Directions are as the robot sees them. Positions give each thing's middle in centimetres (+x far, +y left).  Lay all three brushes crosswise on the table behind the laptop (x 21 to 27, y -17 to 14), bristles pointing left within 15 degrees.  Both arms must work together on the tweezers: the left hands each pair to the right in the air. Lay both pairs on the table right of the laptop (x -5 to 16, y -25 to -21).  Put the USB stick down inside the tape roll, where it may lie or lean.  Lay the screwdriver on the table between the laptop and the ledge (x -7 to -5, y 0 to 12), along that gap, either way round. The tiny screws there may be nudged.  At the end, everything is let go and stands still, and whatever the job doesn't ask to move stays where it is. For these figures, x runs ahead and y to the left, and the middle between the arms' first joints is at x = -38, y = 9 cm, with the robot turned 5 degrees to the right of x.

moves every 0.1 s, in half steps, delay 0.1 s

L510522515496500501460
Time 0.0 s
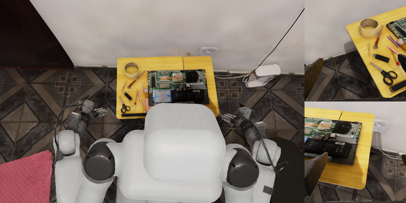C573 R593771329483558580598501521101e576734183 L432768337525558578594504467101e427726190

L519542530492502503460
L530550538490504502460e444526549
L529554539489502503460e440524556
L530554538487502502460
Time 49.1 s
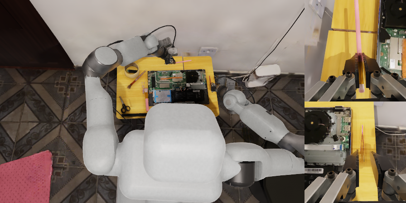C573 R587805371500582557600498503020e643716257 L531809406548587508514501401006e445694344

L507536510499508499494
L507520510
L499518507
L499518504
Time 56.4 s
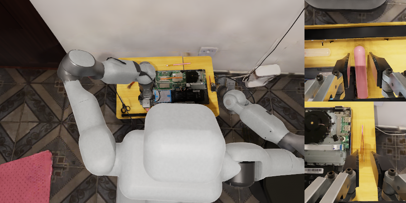C573 R587805371500582557600498503020e643716257 L489819337502596474400501496022e424689339

L499504499499500501484e494510497
L500504497500500500485
L500504497500500500485
L500502497500500500485
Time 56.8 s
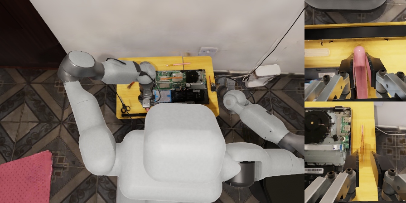C573 R587805371500582557600498503020e643716257 L489819337502596473400500496016e424690338

L500494497
L499484499
L500462500
L501444504
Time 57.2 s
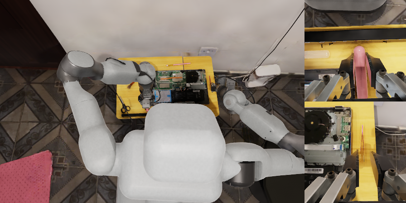C573 R587805371500582557600498503020e643716257 L489817336501596473400500496016e423689338

L504440504
L503444503
L501468501e484490493
L501488504e490504496
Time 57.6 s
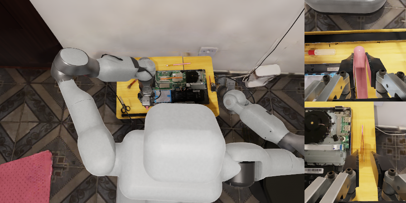C573 R587805371500582557600498503020e643716257 L489807337501596473400500496016e420683337

hold
hold
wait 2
L504490513500490500490
L510482527500480500490
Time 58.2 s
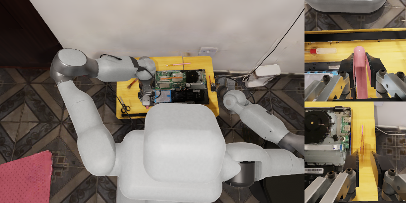C573 R587805371500582557600498503020e643716257 L489806337502596473400500494016e419683337

L515480551501472501490
L518480562503466500490
L520486571503464500490
L520492571501462501490
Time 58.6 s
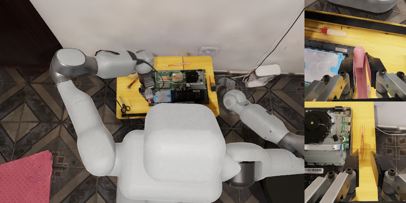C573 R587805371500582557600498503020e643716257 L492803346507596474404500473016e419683336

L520498573501462501490e504526501
L520500571501464499490e503532500
L525500569500462497490
L523500571500462500490
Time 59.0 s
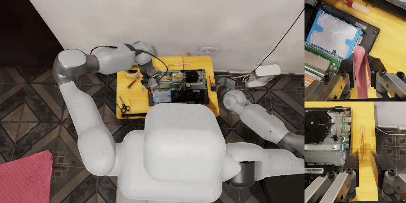C573 R587805371500582557600498503020e643716257 L497802359514596477414500448016e420687337

L523500571501462501490
L522500569501462501490
L522500569501462499490e516528504
L523502571501462499490e517530503
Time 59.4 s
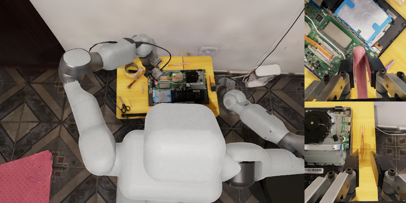C573 R587805371500582557600498503020e643716257 L501802373519597482432500427016e424690338

L523502568499462499490
L525500569500462500490
L522498572503462500490
L522498569501462499490
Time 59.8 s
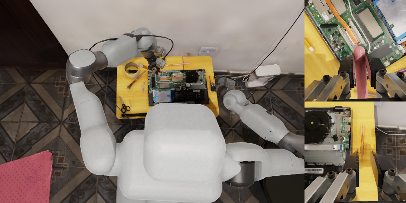C573 R587805371500582557600498503020e643716257 L506802387523597488455500411016e429695340

L522506566500462500490
L520512565500462500490
L519526555501464499490e531542500
L513536549500466500490e528548497
